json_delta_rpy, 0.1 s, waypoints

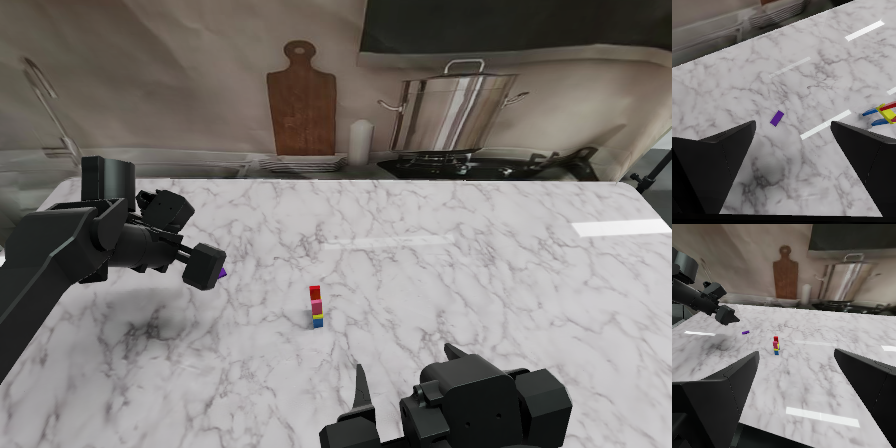R 283 -75 296, 88 20 -42, 22 -98 -1, 86. L 527 235 159, 56 -21 -81, -41 -91 -5, 85. Camera 165 -6 621, 68 -1 -73, -1 -100 0

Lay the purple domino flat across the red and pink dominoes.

{"right": {"position": {"x": 0.4, "y": -0.7, "z": -0.5}, "rotation": {"roll": -0.2, "pitch": 0.1, "yaw": 0.3}}, "left": {"position": {"x": 49.7, "y": 14.5, "z": -89.5}, "rotation": {"roll": -0.5, "pitch": 1.6, "yaw": -6.4}}}
